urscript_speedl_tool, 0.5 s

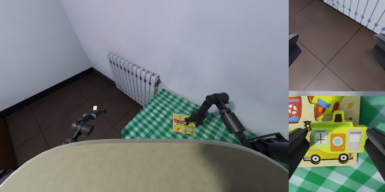R 386 800 347, 2 100 -1, 98 -2 -21, 63. L -408 766 490, -1 66 75, 100 3 -1, 78. Base. Camera 842, -1 77 64, 100 2 0

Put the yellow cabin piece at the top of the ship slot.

speedl(in_tool([0.092, -0.156, 0.017, 0.00, 0.00, -0.01]), a=5) # right
rq_move(70) # right
speedl(in_tool([0.000, 0.000, 0.000, 0.00, 0.00, 0.00]), a=5) # left
rq_move(0) # left
set_base([0.000, 0.000, 0.005])
